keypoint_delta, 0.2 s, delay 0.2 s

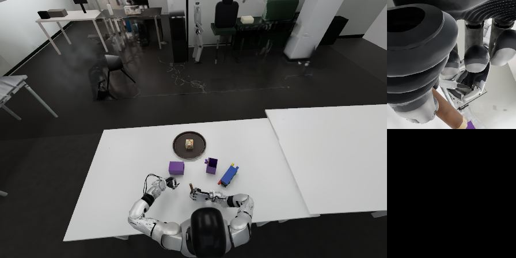R -22 1021 335, -56 45 70, 83 38 42, 14, tips -5 -86 129, -7 -113 129, 4 -79 86, 19 -84 84, 33 -87 74. L -135 1002 358, 50 80 -33, 2 38 93, 13, tips -10 83 132, -12 108 132, -1 79 85, 14 83 83, 28 83 77. Camera 1062, -1 77 64, 100 2 0

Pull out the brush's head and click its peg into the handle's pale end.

R499497501511501507488491495i500500500m500500500r500500500 L494516517548457489552460516i500500500
